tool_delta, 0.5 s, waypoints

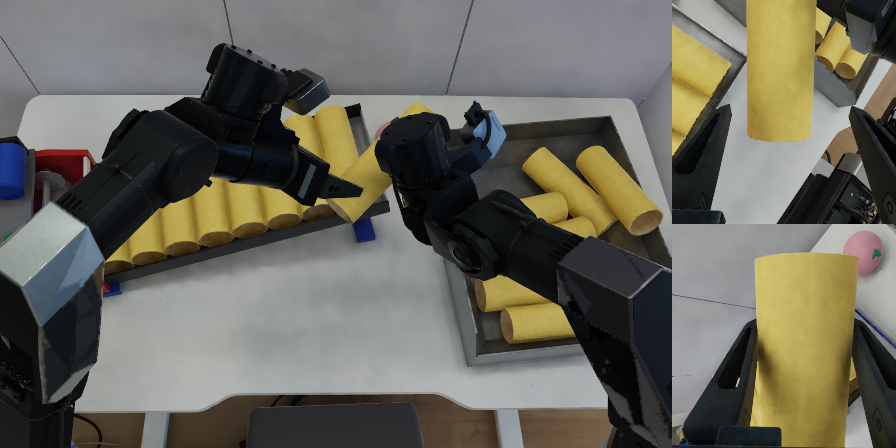R 103 597 439, -4 48 87, 59 72 -37, 54. L 4 574 367, 70 67 25, 61 -37 -70, 77. Camera 863, 1 88 47, 100 -1 0

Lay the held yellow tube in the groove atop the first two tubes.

R497498499500499500488 L497494546499499501501
